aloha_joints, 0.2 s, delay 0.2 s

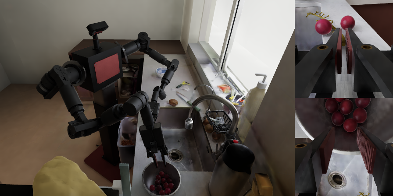R joints -39 64 107 -77 22 114 67, 686 -356 79, 30 -1 -95, -82 -51 -26, 31. L joints 26 69 -4 -82 49 18 -123, 471 -157 16, 36 -89 -28, -93 -37 0, 5. Camera 929 -826 824, -46 68 -57, 83 56 0
[0.456, 1.207, -0.068, -1.429, 0.850, 0.316, -2.139, 0.05, -0.687, 1.112, 1.870, -1.341, 0.377, 1.992, 1.166, 0.36]

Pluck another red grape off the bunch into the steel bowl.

[0.456, 1.207, -0.068, -1.429, 0.850, 0.316, -2.139, 0.00, -0.637, 1.105, 1.854, -1.344, 0.390, 2.046, 1.149, 0.39]
